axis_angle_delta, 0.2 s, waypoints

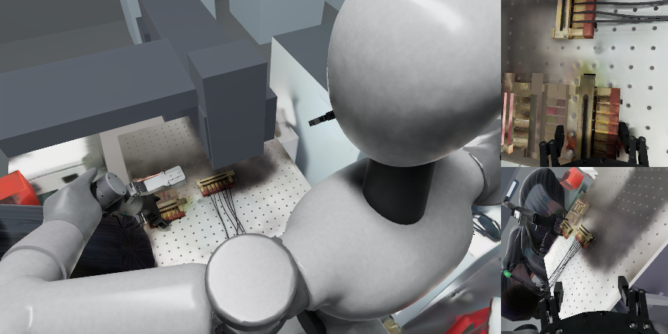R 427 -245 141, 23 93 -27, 60 -36 -71, 70. L 437 259 27, 25 -42 -87, -96 -3 -26, 69. Camera -132 297 816, 56 -32 -76, -49 -87 0

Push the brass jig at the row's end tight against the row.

right position: 0.0 0.0 0.0; gripper: 7.0
left position: 1.4 -0.1 0.1; rotation: 0.52 -0.77 0.36 0.7; gripper: 7.0
